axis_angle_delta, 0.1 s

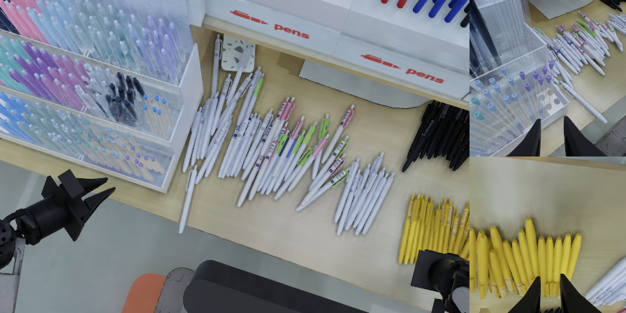R 330 -275 66, 27 8 -96, -11 99 5, 17. L 255 328 182, 72 -49 -50, -57 -82 0, 20. Camera 154 53 1193, 22 7 -97, 32 -95 0

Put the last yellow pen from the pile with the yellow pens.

right position: -0.6 2.4 2.1; rotation: 0.61 0.61 0.51 1.2; gripper: 2.4
left position: 0.0 0.0 0.0; gripper: 2.1
